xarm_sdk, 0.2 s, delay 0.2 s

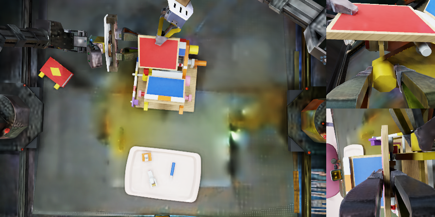R 194 14 178, -61 53 -59, 65 -9 -75, 6. L 199 50 113, -8 -100 0, -81 6 -59, 21. Camera -6 -4 846, 4 1 -100, 1 -100 -1
right.set_servo_cartesian([193.6, 13.9, 177.6, -128.2, -16.8, 61.9])
right.set_gripper_position(81)
left.set_servo_cartesian([198.8, 50.0, 113.2, -90.0, -54.2, 175.7])
left.set_gripper_position(288)

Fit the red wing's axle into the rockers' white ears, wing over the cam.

right.set_servo_cartesian([195.3, 12.1, 174.0, -127.7, -17.2, 61.8])
right.set_gripper_position(0)
left.set_servo_cartesian([198.7, 50.2, 113.3, -90.1, -54.1, 175.7])
left.set_gripper_position(0)
